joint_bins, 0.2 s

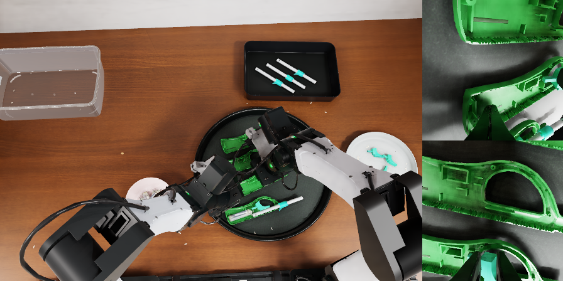R joints 23 97 51 -36 -8 -4, 272 -113 35, 9 18 -98, 45 -88 -12, 14. L joints -47 100 36 10 11 -74, 225 -46 19, 24 -56 -79, 32 -73 61, 0. Camera 21 28 897, 37 -1 -93, -4 -100 0

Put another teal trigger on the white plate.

116 102 118 126 129 113 0 128 128 128 128 128 128 0
